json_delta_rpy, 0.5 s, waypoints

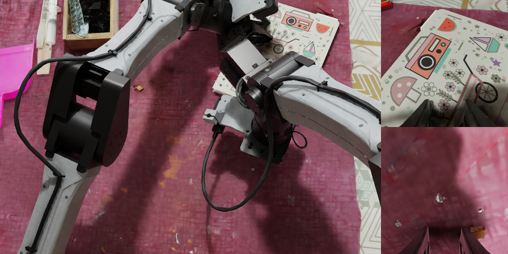R 285 -72 13, -2 2 -100, 93 -37 -3, 29. L 515 -75 24, 10 -81 -58, -99 -11 -1, 30. Camera 1 -2 840, 36 7 -93, 2 -100 -6

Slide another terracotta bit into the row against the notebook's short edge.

{"right": {"position": {"x": 10.7, "y": -8.7, "z": 0.5}, "rotation": {"roll": -0.6, "pitch": -1.0, "yaw": -0.2}, "grip": 0.30}, "left": {"position": {"x": -1.8, "y": 6.6, "z": -29.1}, "rotation": {"roll": 3.0, "pitch": 1.4, "yaw": 0.9}, "grip": 0.29}}
